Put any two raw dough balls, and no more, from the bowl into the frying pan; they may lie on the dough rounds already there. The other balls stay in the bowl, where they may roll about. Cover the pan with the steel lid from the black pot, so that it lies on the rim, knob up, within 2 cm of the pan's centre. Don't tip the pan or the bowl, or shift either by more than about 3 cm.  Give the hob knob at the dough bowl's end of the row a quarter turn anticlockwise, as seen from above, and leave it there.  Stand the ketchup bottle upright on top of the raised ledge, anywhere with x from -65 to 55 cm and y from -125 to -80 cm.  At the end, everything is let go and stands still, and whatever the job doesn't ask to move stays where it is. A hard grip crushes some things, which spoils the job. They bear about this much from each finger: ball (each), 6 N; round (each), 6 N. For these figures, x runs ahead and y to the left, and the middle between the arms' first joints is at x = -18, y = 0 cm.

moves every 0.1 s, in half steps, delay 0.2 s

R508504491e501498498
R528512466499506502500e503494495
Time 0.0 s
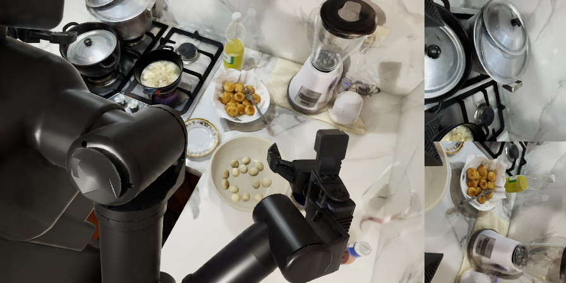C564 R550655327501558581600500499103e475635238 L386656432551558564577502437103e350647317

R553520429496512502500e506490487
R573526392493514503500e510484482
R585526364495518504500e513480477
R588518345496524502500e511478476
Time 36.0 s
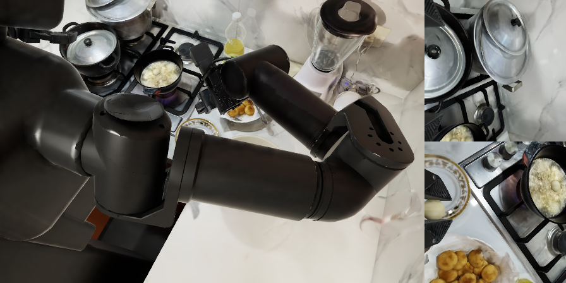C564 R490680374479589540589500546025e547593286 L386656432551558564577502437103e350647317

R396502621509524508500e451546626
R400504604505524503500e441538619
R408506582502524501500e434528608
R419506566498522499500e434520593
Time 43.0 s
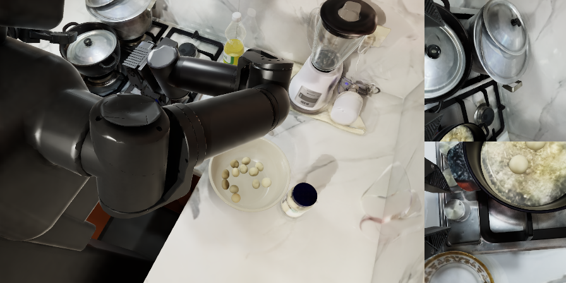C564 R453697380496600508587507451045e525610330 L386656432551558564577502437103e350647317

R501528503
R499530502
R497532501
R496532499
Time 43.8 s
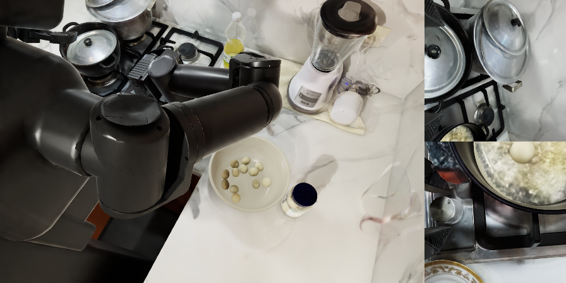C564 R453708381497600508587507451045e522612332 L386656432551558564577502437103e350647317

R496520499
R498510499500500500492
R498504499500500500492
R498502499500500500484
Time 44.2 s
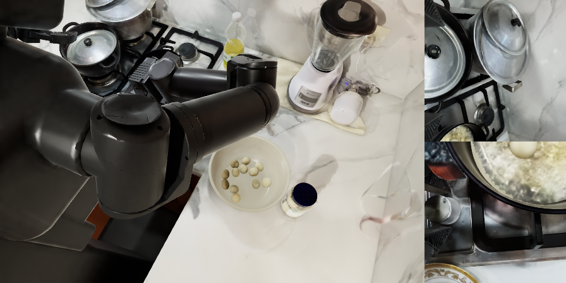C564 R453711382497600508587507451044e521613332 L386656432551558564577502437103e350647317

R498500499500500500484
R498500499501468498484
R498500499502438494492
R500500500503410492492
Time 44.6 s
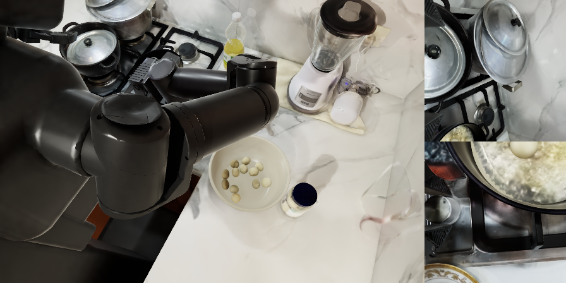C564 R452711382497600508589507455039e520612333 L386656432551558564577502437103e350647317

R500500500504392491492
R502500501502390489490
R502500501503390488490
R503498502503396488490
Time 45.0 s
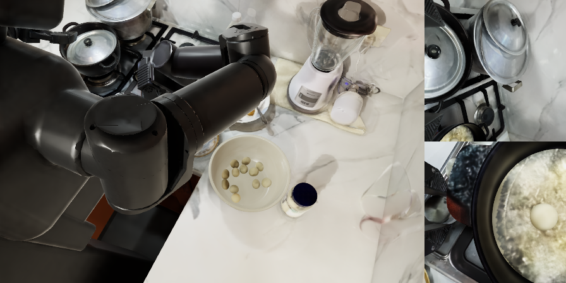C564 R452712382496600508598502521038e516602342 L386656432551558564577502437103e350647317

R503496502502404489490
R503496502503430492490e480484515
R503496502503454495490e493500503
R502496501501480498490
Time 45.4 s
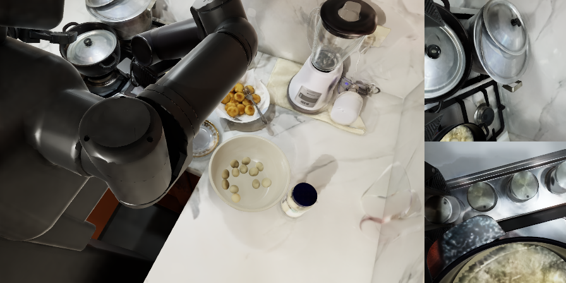C564 R451712381496600507559496581039e507592351 L386656432551558564577502437103e350647317

R502496501
R502496501501500498514
R503496502501500498508e507518493
R501486503501500498506e512516489
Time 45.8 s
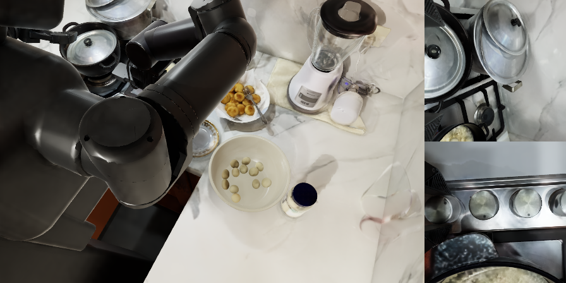C564 R451712381497600508547495588040e507592351 L386656432551558564577502437103e350647317

R495478497
R497470501
R503468502
R504468505
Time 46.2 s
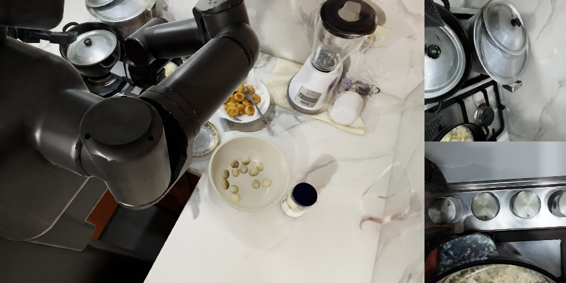C564 R451708380497600507547495588046e509593350 L386656432551558564577502437103e350647317

R504468505e516500491
R504480505e513508492
R499494502
hold
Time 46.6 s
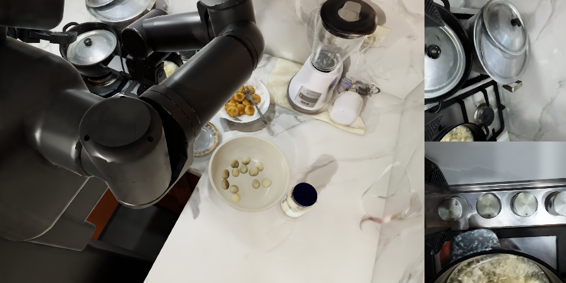C564 R452703381497600508547494588046e510591350 L386656432551558564577502437103e350647317

R503500502
R503500502
R503498502
hold
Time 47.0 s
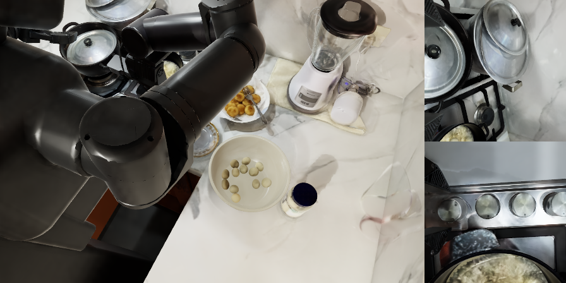C564 R451703380497600508547495588046e511592349 L386656432551558564577502437103e350647317

hold
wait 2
R518492491e514490493
R558472464494506498500e547466477
R601448433491514496500e579440455
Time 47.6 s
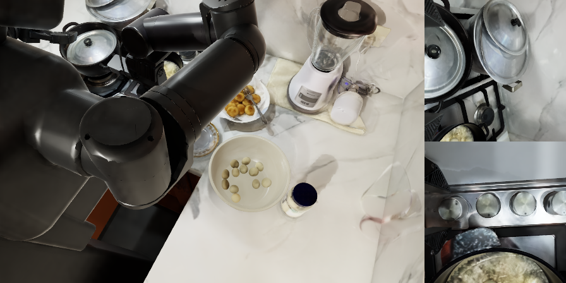C564 R452702380497600508546494588046e515589347 L386656432551558564577502437103e350647317

R615430416492516494500e594426436
R593430413492514497500e582430432
R557450442496510499500e551452450
R525478478e520480477
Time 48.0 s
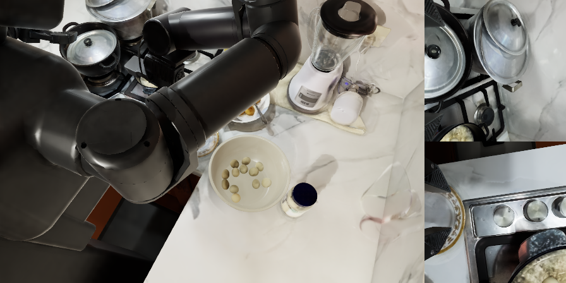C564 R469692365499600501554500584046e526581340 L386656432551558564577502437103e350647317

R507494497
hold
hold
hold
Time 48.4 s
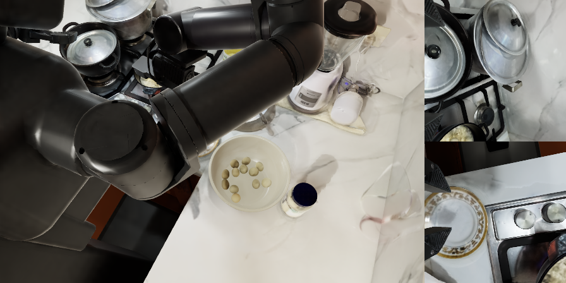C564 R475688360499600500557500582046e532576334 L386656432551558564577502437103e349647318

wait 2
L508506503499506502500e494500513
L527522514494520505500e477500545
L541540525487534513500e457496589
L534552535481544524500e441486622
L509556540479544534500e434468639
L472550544477538540500e436450638
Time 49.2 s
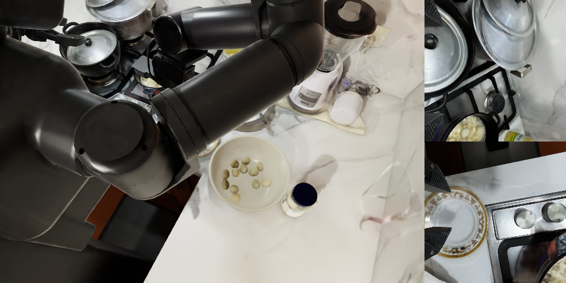C564 R475687360499600500557500582046e532576334 L393665434558568545561500421103e342645331

L440538546477528540500e441440622
L426520544482516536500e455442595
L443504531490506525500e472458559
L475498515498502511500e489482524
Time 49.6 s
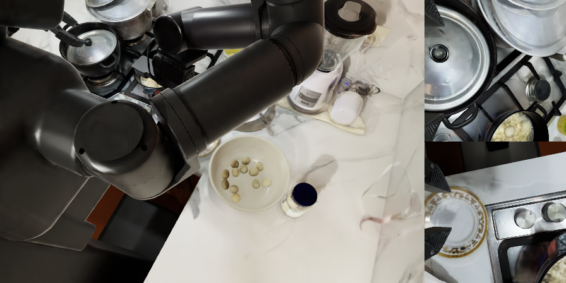C564 R475687360499600500557500582046e532576334 L386674440546586522544499410103e332638352

L494498505
hold
hold
hold
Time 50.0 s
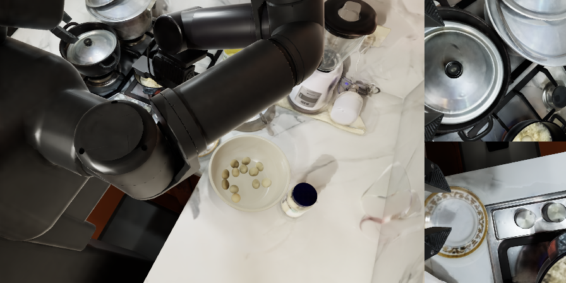C564 R475687360499600500557500582046e532576334 L381674443540590519543500410103e329634358

L507516504500500500473
L514532507500500500473
L520540506498500499460
L522540507498500499464
L515528506500500500475
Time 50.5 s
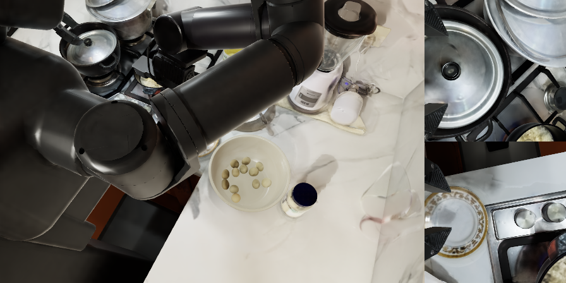C564 R475687360499600500557500582046e532576334 L383679445539590519543500410074e331635358

L513518502500500500487
L508512503500500500493
L508514503
L506508502501500498460
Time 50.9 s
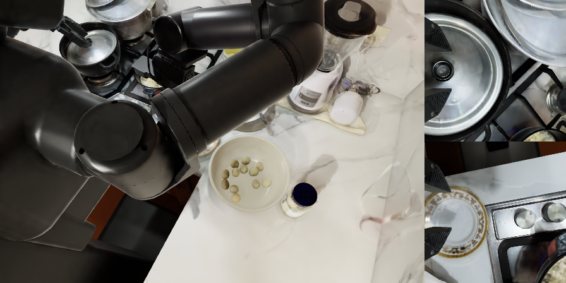C564 R475687360499600500557500582046e532576334 L385683445539590519543500410049e334637358

L506502499499500497460
L501500498498500499464
L500500500500500500470
L499476497500500500470
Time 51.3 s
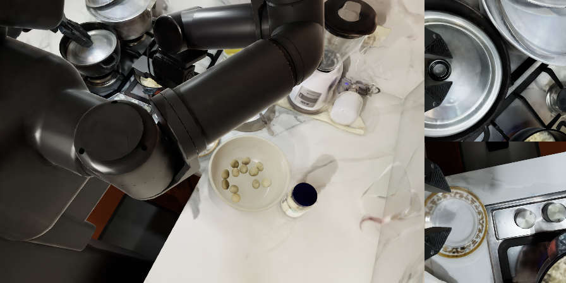C564 R475687360499600500557500582046e532576334 L386684446540590519542500409030e335638358

L499452494500500500470
L501442488
L501444484
L502452472
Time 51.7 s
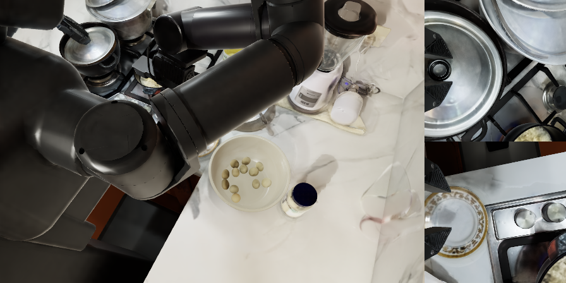C564 R475687360499600500557500582046e532576334 L385677444540590518543499410030e332635359

L500458464e466476496
L500478476e475482498
L495492494
hold
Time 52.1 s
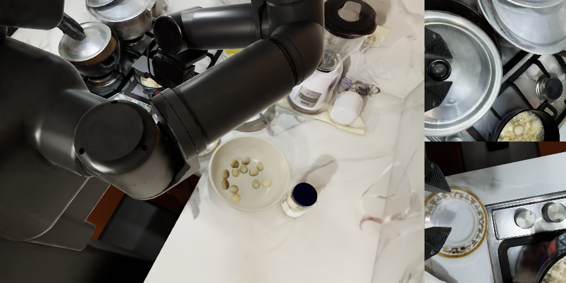C564 R475687360499600500557500582046e532576334 L386669439540590518542499409030e328632360

hold
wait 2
L511500498500502500490e505502503
L539506495498510499490e515506513
L582512490498524496490e531510526
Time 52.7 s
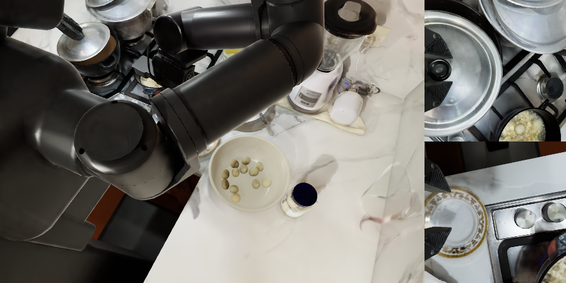C564 R475687360499600500557500582046e532576334 L386669438540590518542500409030e328632361

L617514485499534494490e545512538
L643512478501542496490e557512548
L658506470502550497490e568508556
L663500463504554498490e572500561
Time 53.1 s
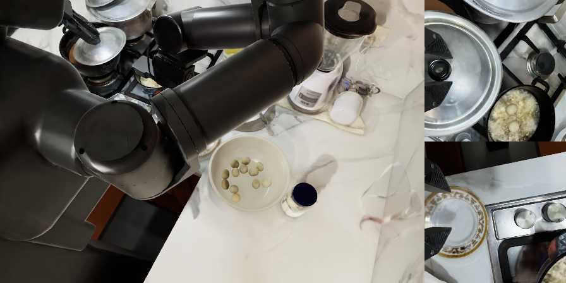C564 R475687360499600500557500582046e532576334 L407673434544589507521498402030e335633367

L655496457506556502490e574492562
L640492455509554504490e572486558
L619492457513550506490e565482554
L594494462513542506490e555480544
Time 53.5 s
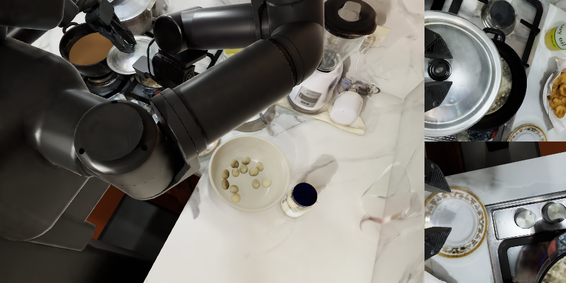C564 R475687360499600500557500582046e532576334 L434674426544590494486500401030e347633376

L565494472510532507490e542482534
L539496485505520503490e527488521
L518496498502508501490e512494511
L506498502
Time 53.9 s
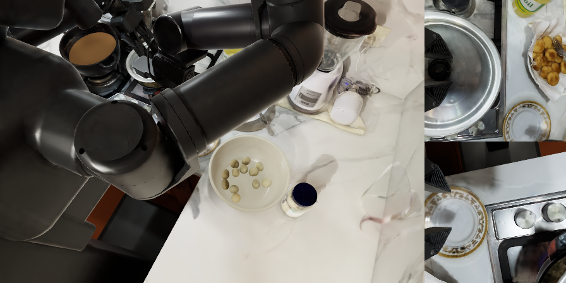C564 R475687360499600500557500582046e532576334 L451674418537592489460505409030e356630384

L503498499
hold
hold
hold
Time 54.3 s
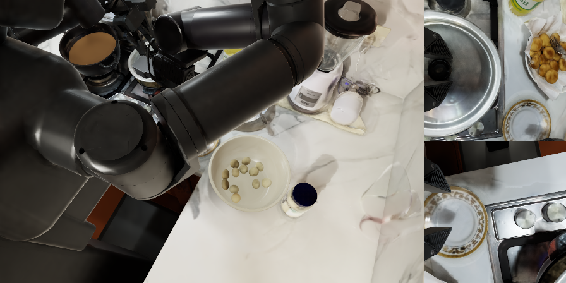C564 R475687360499600500557500582046e532576334 L452673418537592489458506409030e358630385

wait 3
L500524500
L500548500
L498544496
L498526496
L501516498
L499516497
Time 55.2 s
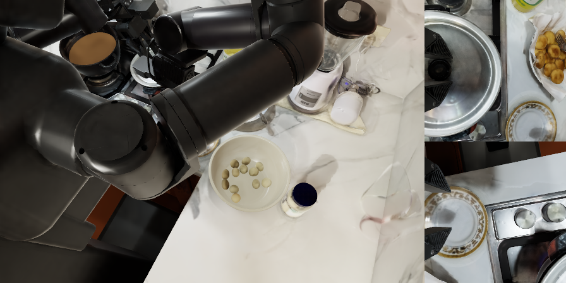C564 R475687360499600500557500582046e532576334 L452680418537592489458506409030e358631383

L498510499e493496503
L498504499e494494505
L497500505502500501520
L498498503502500501520
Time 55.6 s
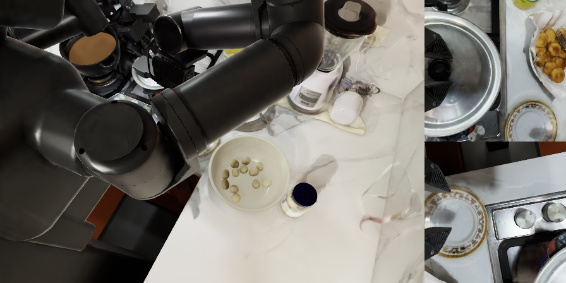C564 R475687360499600500557500582046e532576334 L452682418537592488458505409030e357632383

L489478505502500501535
L479458505502500501525
L477446513503498499533
L477444513501498498523
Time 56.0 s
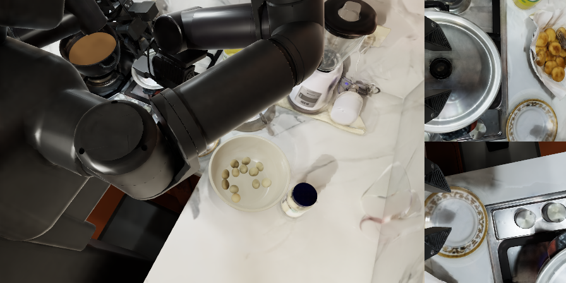C564 R475687360499600500557500582046e532576334 L451679418536592488457505410057e356630384

L486466510501500498514
L494490508503500499505e490486510
Le496490507
L496500502
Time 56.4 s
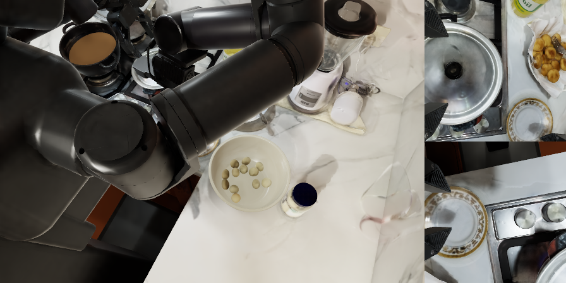C564 R475687360499600500557500582046e532576334 L448671419537592489458506409084e353627386

hold
hold
hold
hold
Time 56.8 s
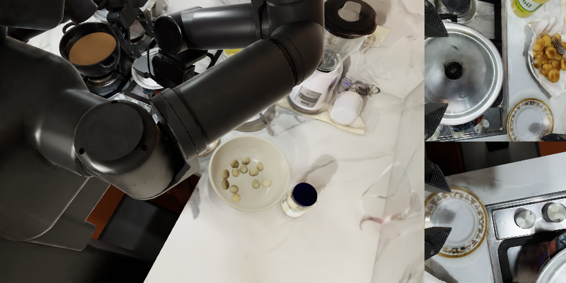C564 R475687360499600500557500582046e532576334 L448671420537592489458506409085e353626386

hold
hold
hold
hold
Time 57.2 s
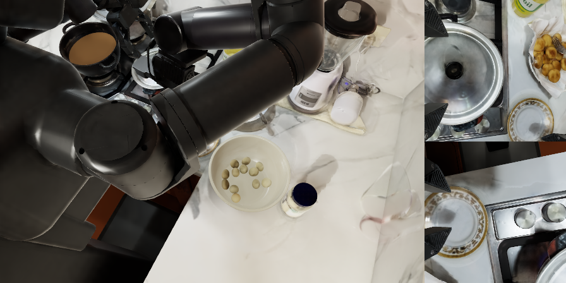C564 R475687360499600500557500582046e532576334 L448671420537592489458506409085e353626386

hold
hold
hold
hold
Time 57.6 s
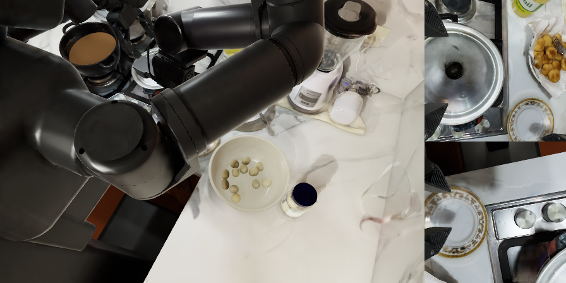C564 R475687360499600500557500582046e532576334 L448671420537592489458506409085e353626386

hold
hold
hold
hold
